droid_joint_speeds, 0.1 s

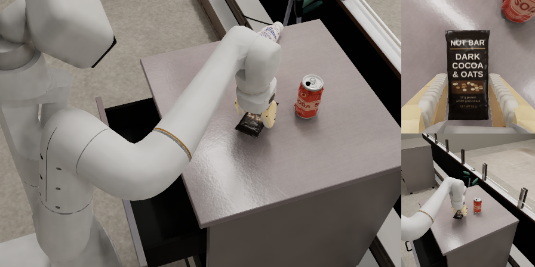R joints -3 11 38 73 -9 84 -4, 536 -83 57, 20 16 -97, 63 -78 0, 56. Camera 111 -797 1018, 22 58 -78, 93 -36 0

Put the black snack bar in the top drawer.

[-0.12, -0.14, 0.11, 0.19, 0.05, -0.12, -0.16, 0.73]
